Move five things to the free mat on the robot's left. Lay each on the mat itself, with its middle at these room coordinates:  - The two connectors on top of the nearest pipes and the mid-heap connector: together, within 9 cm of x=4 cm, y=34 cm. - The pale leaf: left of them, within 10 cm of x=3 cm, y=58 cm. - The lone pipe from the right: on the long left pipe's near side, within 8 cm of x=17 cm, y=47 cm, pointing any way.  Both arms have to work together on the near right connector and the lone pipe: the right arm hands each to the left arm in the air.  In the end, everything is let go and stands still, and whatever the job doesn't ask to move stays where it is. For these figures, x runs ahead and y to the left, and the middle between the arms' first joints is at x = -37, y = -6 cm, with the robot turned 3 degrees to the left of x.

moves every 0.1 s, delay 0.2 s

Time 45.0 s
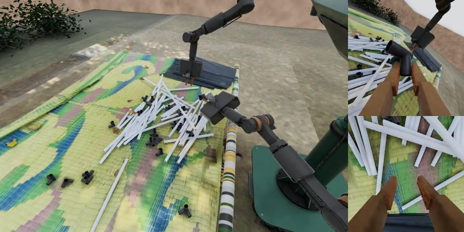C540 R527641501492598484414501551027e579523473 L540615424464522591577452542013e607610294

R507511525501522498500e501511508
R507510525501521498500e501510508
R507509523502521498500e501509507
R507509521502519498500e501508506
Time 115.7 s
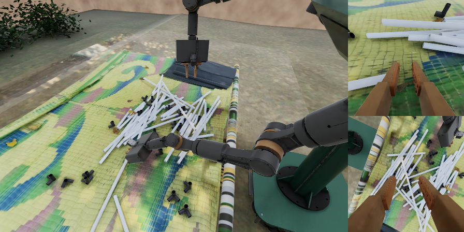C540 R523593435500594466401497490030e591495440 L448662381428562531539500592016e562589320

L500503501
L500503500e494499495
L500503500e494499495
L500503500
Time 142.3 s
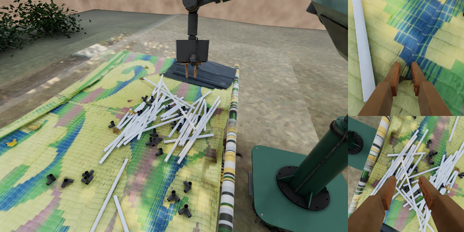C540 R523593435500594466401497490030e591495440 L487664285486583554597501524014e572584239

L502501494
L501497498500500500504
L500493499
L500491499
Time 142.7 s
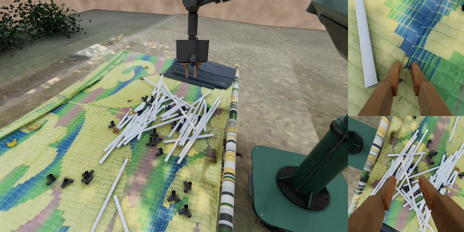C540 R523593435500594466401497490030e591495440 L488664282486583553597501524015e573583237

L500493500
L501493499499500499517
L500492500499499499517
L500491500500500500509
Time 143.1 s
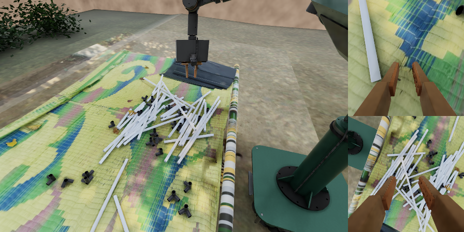C540 R523593435500594466401497490030e591495440 L489661281486584553597501524021e573582236

L501491500
L500491499
L500491499
L500491500
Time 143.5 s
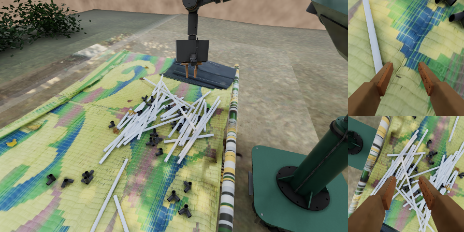C540 R523593435500594466401497490030e591495440 L489657282487584553597500524034e573581235

L500493500
L500497499
Le502503503
Le502504503
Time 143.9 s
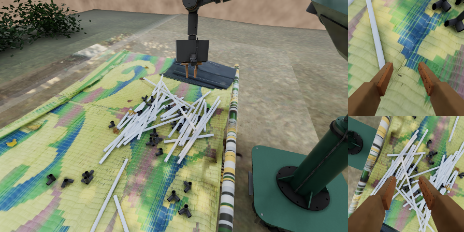C540 R523593435500594466401497490030e591495440 L489654281487584553597500524034e574580233

hold
hold
hold
hold
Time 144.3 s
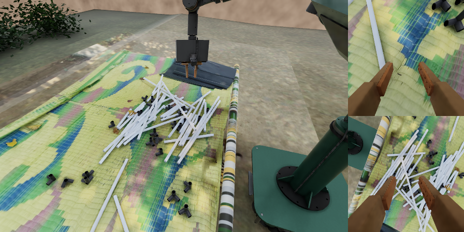C540 R523593435500594466401497490030e591495440 L489654281487584553597500524034e574581234

hold
hold
hold
hold
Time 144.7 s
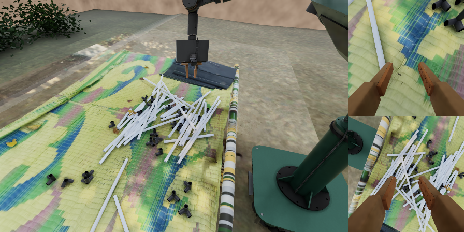C540 R523593435500594466401497490030e591495440 L489654281487584553597500524034e574581234

hold
hold
hold
hold
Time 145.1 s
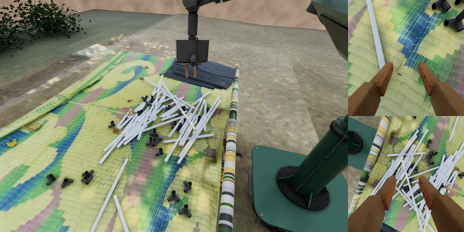C540 R523593435500594466401497490030e591495440 L489654281487584553597500524034e574581234

hold
hold
hold
hold
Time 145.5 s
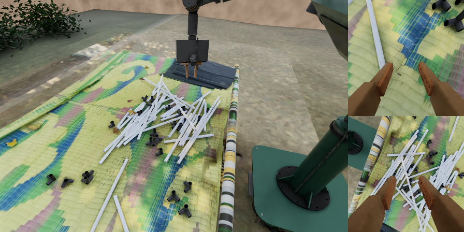C540 R523593435500594466401497490030e591495440 L489654281487584553597500524034e574581234

done
